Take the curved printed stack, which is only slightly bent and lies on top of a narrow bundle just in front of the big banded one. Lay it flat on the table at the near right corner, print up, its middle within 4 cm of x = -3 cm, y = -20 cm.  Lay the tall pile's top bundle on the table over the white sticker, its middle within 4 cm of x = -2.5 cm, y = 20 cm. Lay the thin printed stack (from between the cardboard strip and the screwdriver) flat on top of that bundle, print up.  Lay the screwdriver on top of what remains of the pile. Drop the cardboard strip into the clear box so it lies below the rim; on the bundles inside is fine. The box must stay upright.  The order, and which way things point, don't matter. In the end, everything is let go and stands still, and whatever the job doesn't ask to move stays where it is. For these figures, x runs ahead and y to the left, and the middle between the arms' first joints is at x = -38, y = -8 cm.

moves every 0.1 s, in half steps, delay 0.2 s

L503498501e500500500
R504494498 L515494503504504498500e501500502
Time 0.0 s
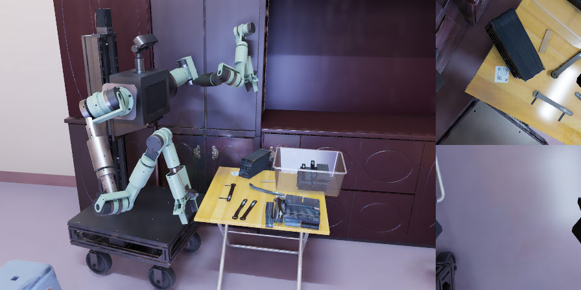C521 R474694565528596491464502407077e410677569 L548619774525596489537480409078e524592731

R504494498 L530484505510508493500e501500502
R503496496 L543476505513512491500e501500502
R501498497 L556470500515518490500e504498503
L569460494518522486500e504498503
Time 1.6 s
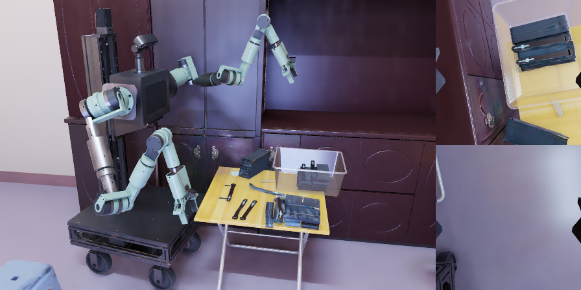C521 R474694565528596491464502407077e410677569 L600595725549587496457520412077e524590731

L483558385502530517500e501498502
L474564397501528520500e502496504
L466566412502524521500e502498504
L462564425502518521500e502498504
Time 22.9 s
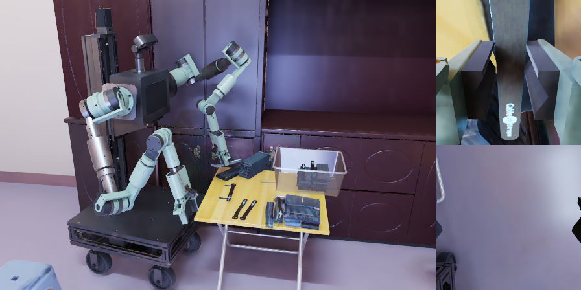C521 R474694565528596491464502407077e410677569 L514713736524595523436498577019e535574746

L509530531501490497490e515534520
L501506506
hold
hold
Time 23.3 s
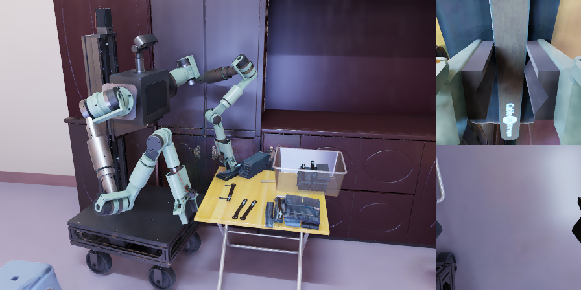C521 R474694565528596491464502407077e410677569 L518722746524594526428499569019e543586754

hold
L500500500500500500517
L500500500500500500517
L500500500500500500516
L500500500500500500506
hold
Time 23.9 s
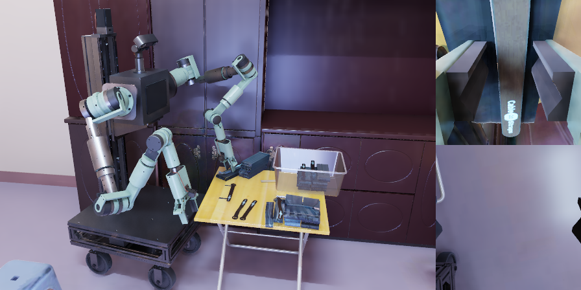C521 R474694565528596491464502407077e410677569 L518722746524594526428499569032e543586754

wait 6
L494488492501506506500e490472489
L484466477504514516500e467418466
L484460472504514516500e459410460
L497476481501506506500e477454481
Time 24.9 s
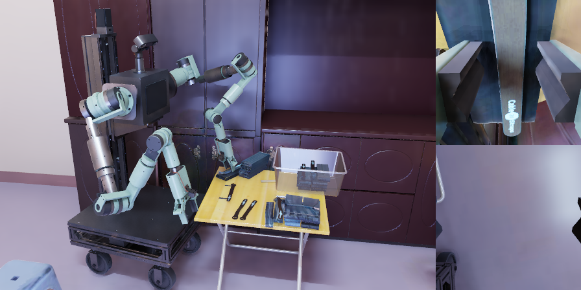C521 R474694565528596491464502407077e410677569 L517720745521594526430495572034e541583752

L503494496
hold
hold
hold
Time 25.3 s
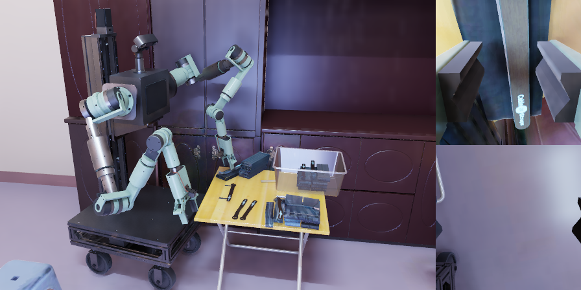C521 R474694565528596491464502407077e410677569 L516715742517595526434492575034e533570745

L532496461497504495500e476478474
L609480372488520481500e420434427
L672446292479534468500e373408401
L648432320480530470500e386430423
L565462417490512485500e446470469
L513490486
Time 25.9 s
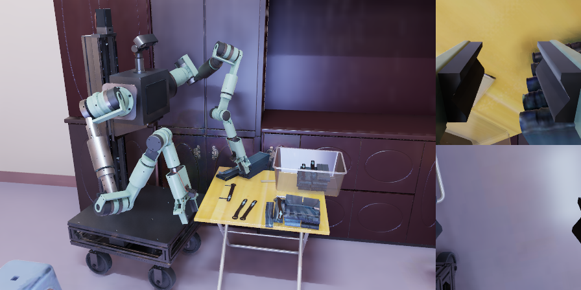C521 R474694565528596491464502407077e410677569 L543707708537593509449512585034e520560734

hold
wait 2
L516506501501506502500e507504505
L556524507501522502500e523514513
L592544525504540503500e539528523
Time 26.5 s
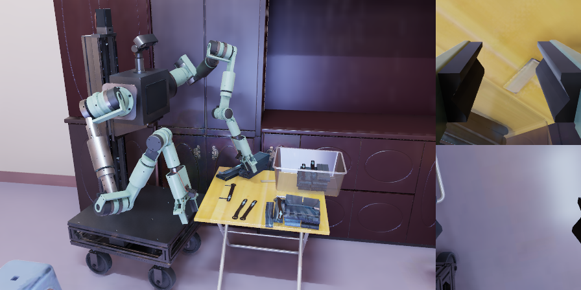C521 R474694565528596491464502407077e410677569 L546706706538592508452512587034e517558732

L603556548509552504500e546536528
L599558575514552506500e544538529
L573550581517546507500e538534526
L542532559512530505500e524522517
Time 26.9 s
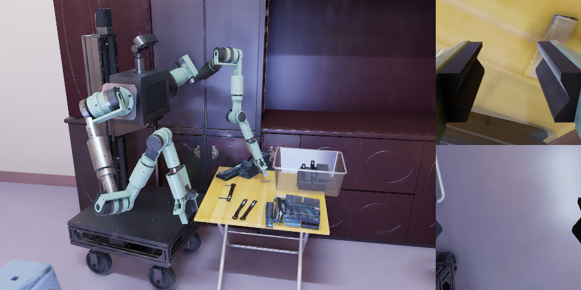C521 R474694565528596491464502407077e410677569 L564715713537593501481506598034e522563736

L516514526504510503500e510510506
L503504505
hold
hold
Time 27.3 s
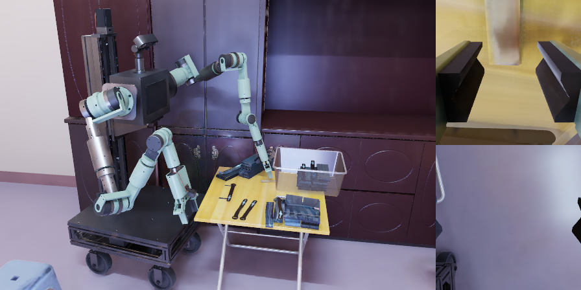C521 R474694565528596491464502407077e410677569 L572721724534594501499499600034e527567739

hold
L504514498e504514500
L511540495e510540497
L512546496e512546496
L504526503e506524499
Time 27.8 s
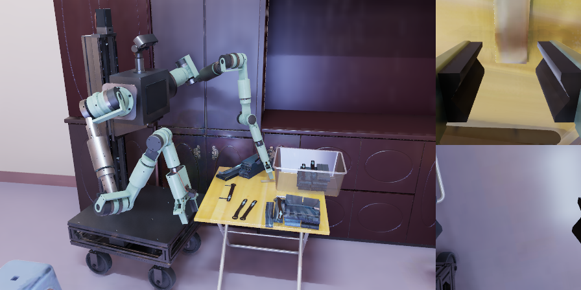C521 R474694565528596491464502407077e410677569 L573724722535594500499500600034e528569739

L499506503
hold
hold
hold
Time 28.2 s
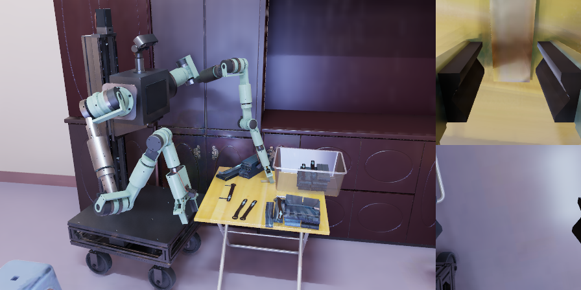C521 R474694565528596491464502407077e410677569 L573728722534594501499500600034e529574739

L500500500500500500495
L500500500500500500495
L500500500500500500495
L500500500500500500495
L502500499500500500495
L500500500500500500495
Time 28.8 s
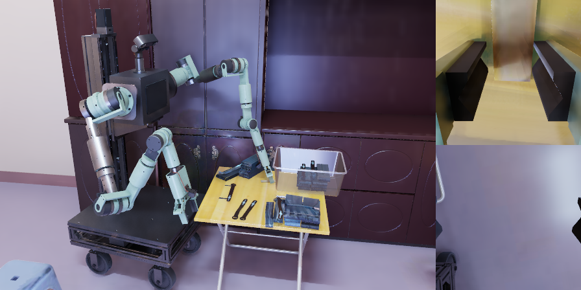C521 R474694565528596491464502407077e410677569 L573728722534594500499500600029e529574739

L501500502500500500495
L500500500500500500495
L500500500500500500495
L500500500500500500495
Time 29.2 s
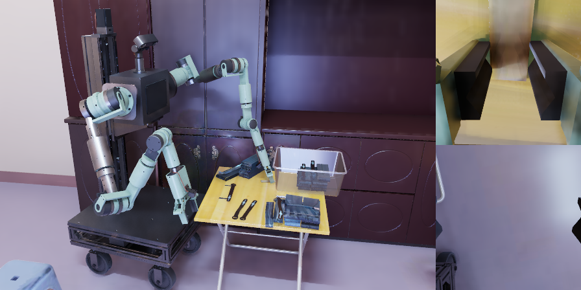C521 R474694565528596491464502407077e410677569 L574727722534594500499500600024e529574739

L500500500500500500508
hold
hold
hold
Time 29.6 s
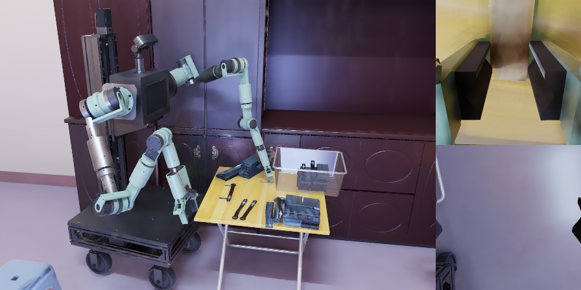C521 R474694565528596491464502407077e410677569 L574727722534594500499500600024e529572739

L494480492e501482506
L472426476e497432520
L444370466500506500500e490382537
L423340463501512502500e479360551
L421350478504516500500e473374552
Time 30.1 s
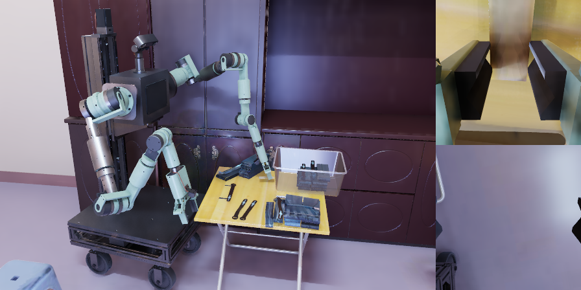C521 R474694565528596491464502407077e410677569 L569717720534594501501499600024e528565742

L443396485503514501500e476416537
L479456495e488466515
L497490499
hold
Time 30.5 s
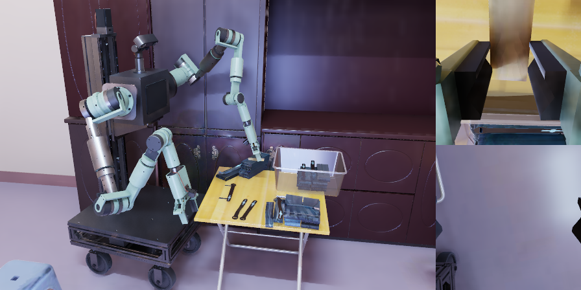C521 R474694565528596491464502407077e410677569 L555692715533594500511497599024e524543750

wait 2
L516494496498490496500e502502499
L559478492495468491500e511508508
L598462494493446490500e523512519
L606454504490430494500e530516527
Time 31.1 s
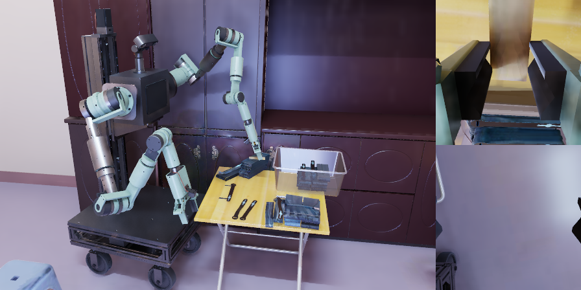C521 R474694565528596491464502407077e410677569 L558690715535594501504497600024e524543751

L587454516491428500500e530518527
L558464517491438505500e526516525
L530478514496462505500e517510516
L510492506499486503500e507504505
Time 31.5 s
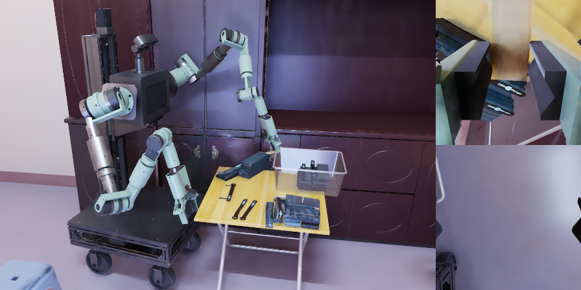C521 R474694565528596491464502407077e410677569 L580679717534593513451505587024e530546756

hold
hold
hold
hold
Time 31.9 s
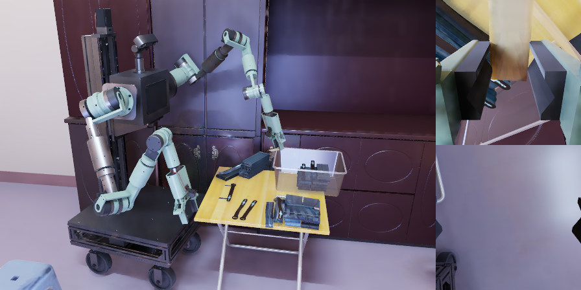C521 R474694565528596491464502407077e410677569 L581679718531594515445504584024e532548758

L507506501500498500500e504508500
L528518501501490502500e517532498
L548532507503482501500e529560494
L560544516504478503500e534576496
L557550527505476504500e532582497
L545546531504478503500e527572500
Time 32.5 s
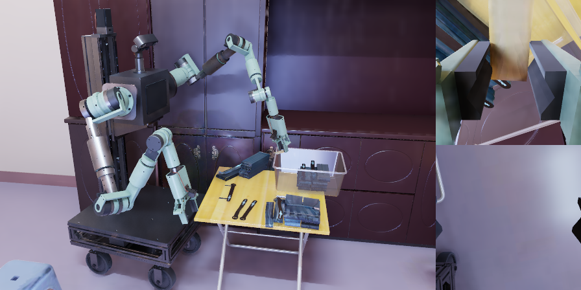C521 R474694565528596491464502407077e410677569 L590684719528594520437503578024e536557757

L525530523504488503500e516546501
L508514512e506520499
L501504502
hold
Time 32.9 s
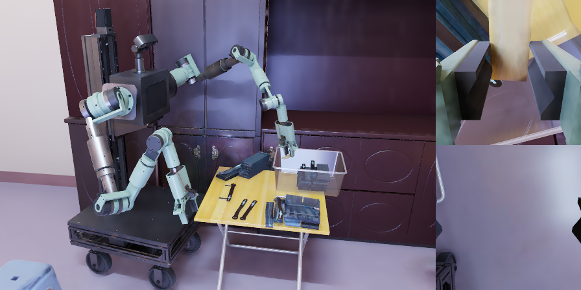C521 R474694565528596491464502407077e410677569 L596691724524594525429499571024e541568757

hold
hold
L500500500500498500514
L500500500500498500507
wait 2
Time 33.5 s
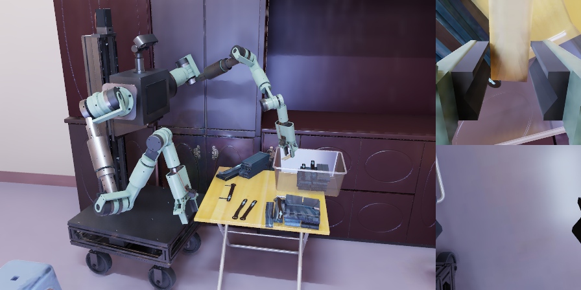C521 R474694565528596491464502407077e410677569 L596691723524594525429499570029e541568756

hold
hold
hold
hold
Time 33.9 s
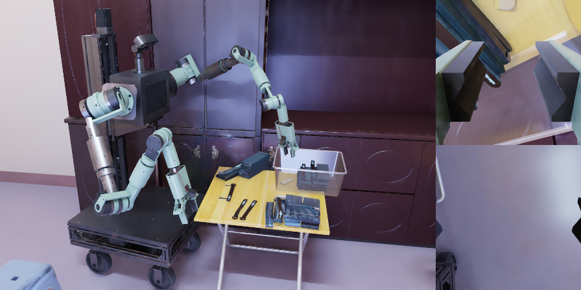C521 R474694565528596491464502407077e410677569 L596691723524594525429500570032e540567755

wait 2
L480484474502510495500e489484488
L436450420509530482500e461456459
L407424381511546474500e439442439
L423432398508540476500e446450451
L468466456503518487500e476478479
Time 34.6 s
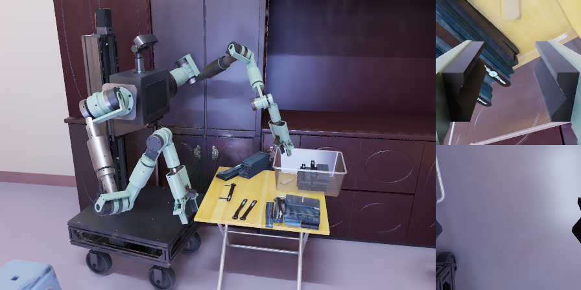C521 R474694565528596491464502407077e410677569 L587685713535590525439502579032e536564752

L497492490
hold
hold
hold
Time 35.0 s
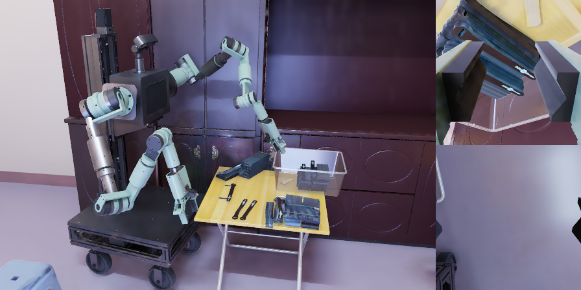C521 R474694565528596491464502407077e410677569 L580678703546586521450505586032e529558745

hold
L492506488500506496500e492502488
L470524455502520483500e468512456
L440546418502534474500e442528422
L409562401498544474500e427536411
L395564410497546481500e428536422
L421548442500534491500e449526450
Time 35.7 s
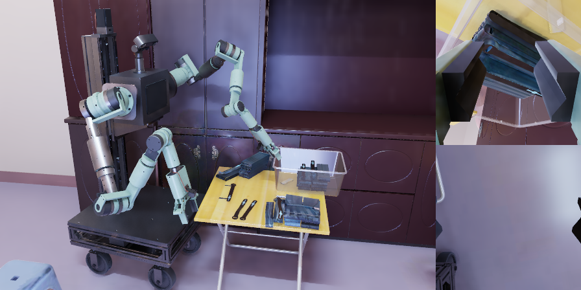C521 R474694565528596491464502407077e410677569 L569686689563577509470513595032e521562735

L466520477499514498500e478512480
L494504496
hold
hold
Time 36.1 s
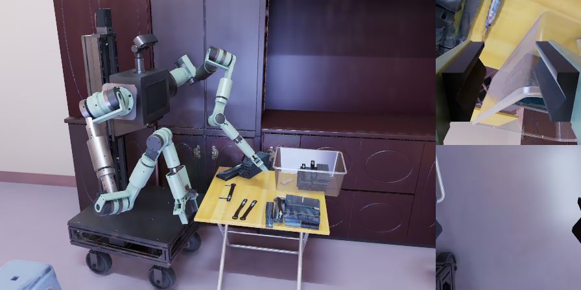C521 R474694565528596491464502407077e410677569 L558693682565576499486514598032e513567726

hold
L510508497499500498500e501510497
L533534490497506495500e510536497
L553564484495514491500e521564498
L558584486497520490500e525582501
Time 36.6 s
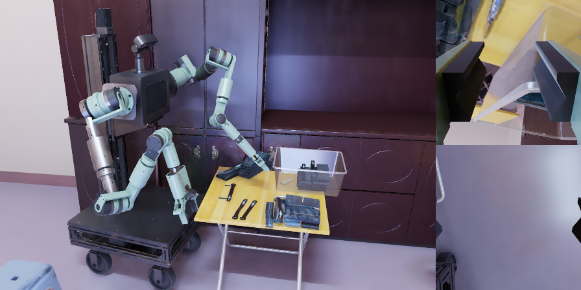C521 R474694565528596491464502407077e410677569 L561694680567574498486515598032e514569726

L548594493501522493500e521588502
L535584498502520495500e516576505
L516556501501514497500e509550504
L501526502e503522501
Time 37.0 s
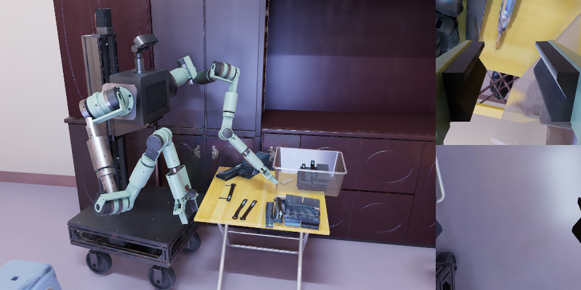C521 R474694565528596491464502407077e410677569 L573713678570570486503517598032e519584727

L501506502
hold
hold
hold
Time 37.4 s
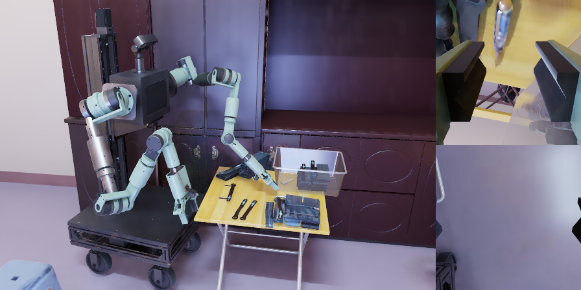C521 R474694565528596491464502407077e410677569 L573716678570570484506517598032e519591727

L510520493e496524497
L529556483e493564495
L529562483e492572497
L511534495e496540500
L499510503
hold
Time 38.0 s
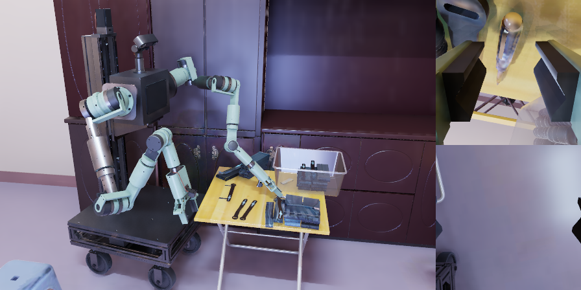C521 R474694565528596491464502407077e410677569 L578725675570570484506517598032e519598726

hold
hold
L500500500500498500468
L500502500500498500468
L500502500500500500480
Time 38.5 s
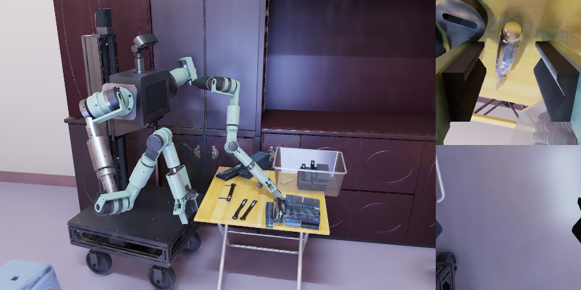C521 R474694565528596491464502407077e410677569 L578725675570570484505517598020e519599726

L500500500500500500488
L500500500500500500488
L500500500500500500488
hold
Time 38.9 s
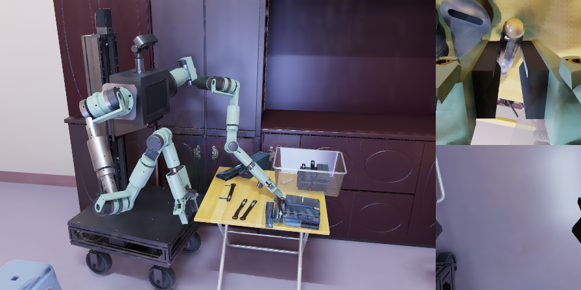C521 R474694565528596491464502407077e410677569 L578725675570570484505517598012e518597726

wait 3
L495480498499496498490e495486496
L474432493495486498490e489446488
L446378492492478497490e477400482
L426344500494476496490e464372483
L417338513496480493490e453370488
L424354519500486491490e452388493
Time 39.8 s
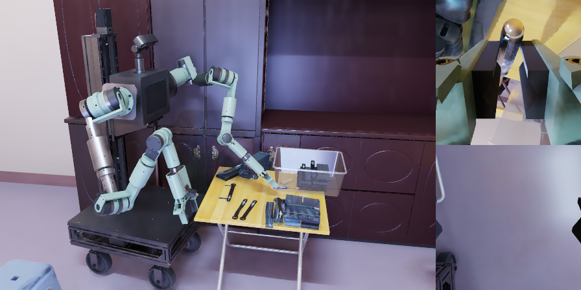C521 R474694565528596491464502407077e410677569 L570708675572568491493521598012e515585724

L452404516503492492490e465428498
L485462506e486472498
L496492500
hold
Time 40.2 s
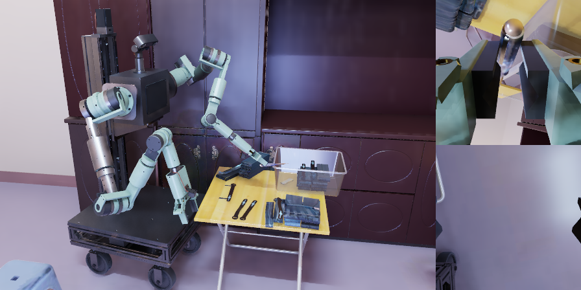C521 R474694565528596491464502407077e410677569 L557682678577564498485521597012e507565722

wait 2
L502502530499488503490e511496508
L504502604496460506490e532492522
L495498678496432506490e551488539
L478490711500422504490e558488547
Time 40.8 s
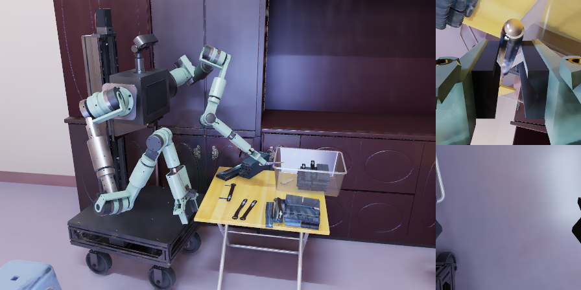C521 R474694565528596491464502407077e410677569 L556683684576565504477522595012e508565724

L466482693505432502490e552488545
L469484624505458502490e534494532
L488492547503484501490e514498515
L499498507
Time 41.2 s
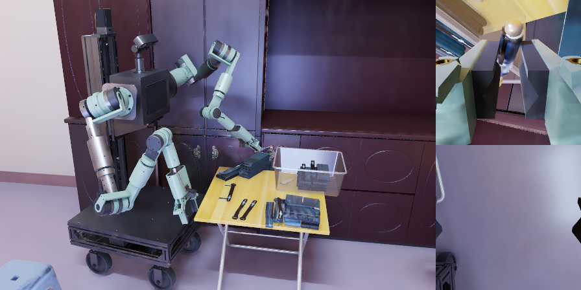C521 R474694565528596491464502407077e410677569 L552680724563566540433521571012e518562731

hold
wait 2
L491546530499484503490e503526492
L473628583499456507490e505576479
L468638591500454509490e504586478
